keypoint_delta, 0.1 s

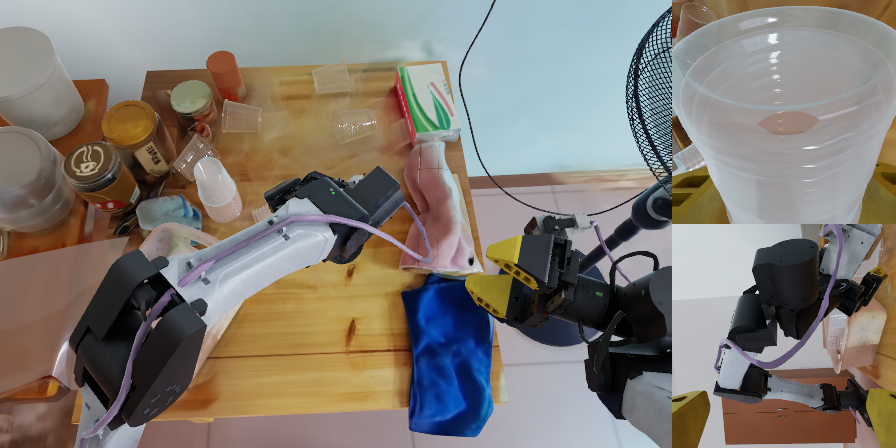R 177 572 209, -95 -2 32, -3 100 -4, 87. L -78 704 345, -46 71 53, 39 70 -60, 61. Camera 795, 0 90 43, 100 0 0

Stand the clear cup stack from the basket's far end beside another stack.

R500500500500495500500504500 L498504510515480548492479503
